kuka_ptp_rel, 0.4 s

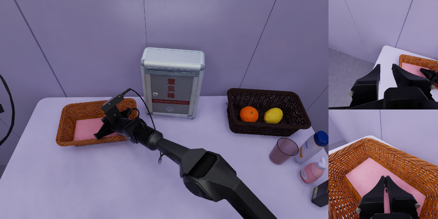R joints 48 160 -137 0 14 -4, 474 226 56, 54 65 -53, 77 -64 -2, 4. L joints 33 67 -56 -21 34 22, 312 462 306, 71 29 -64, 37 -93 0, 29. Camera -1 1 709, 63 -1 -78, 0 -100 1

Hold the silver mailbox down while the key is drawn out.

R: PTP_REL {A1 0.03, A2 0.14, A3 -0.32, A4 -0.11, A5 0.16, A6 0.13}
R: GRIP(0.4)
L: PTP_REL {A1 0.01, A2 0.06, A3 -0.09, A4 -0.30, A5 0.07, A6 0.43}
L: GRIP(30.0)
